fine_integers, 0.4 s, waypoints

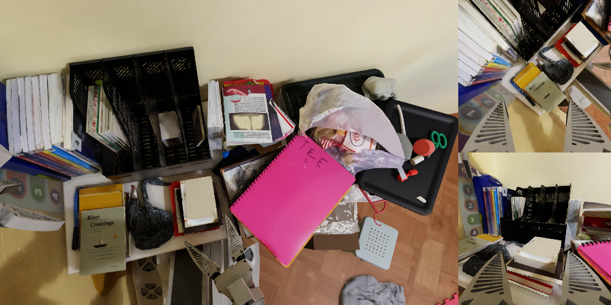R 303 -68 85, 85 49 -17, 50 -86 2, 119. L 365 264 303, 2 -7 -100, -62 -79 4, 119. Camera 298 -104 832, 30 -5 -95, -4 -100 3
30317,-6810,8520,-21006,-5880,-17880,11871,36514,26414,30251,29165,-10042,607,11866

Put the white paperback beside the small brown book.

30253,-7190,7892,-20944,-5562,-17953,12000,36514,26414,30251,29164,-10042,607,11866
